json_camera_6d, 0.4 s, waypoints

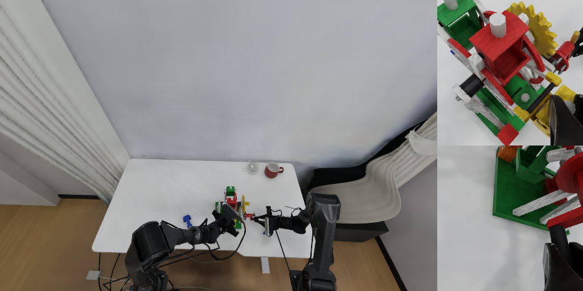R 207 400 1006, -78 12 61, -1 -98 19, 12. L 63 348 884, 48 8 88, 71 55 -44, 11. Camera 1103, 2 -66 -75
{"right": {"position": [0.207, 0.400, 1.006], "rotation": [-0.623, -0.141, -0.769, -0.007, -0.983, 0.186], "gripper": 0.012}, "left": {"position": [0.063, 0.348, 0.884], "rotation": [0.513, -0.834, -0.205, 0.715, 0.547, -0.436], "gripper": 0.011}}

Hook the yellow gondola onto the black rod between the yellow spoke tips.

{"right": {"position": [0.207, 0.400, 1.006], "rotation": [-0.624, -0.140, -0.769, -0.009, -0.982, 0.187], "gripper": 0.000}, "left": {"position": [0.063, 0.350, 0.888], "rotation": [0.518, -0.833, -0.197, 0.713, 0.547, -0.439], "gripper": 0.000}}
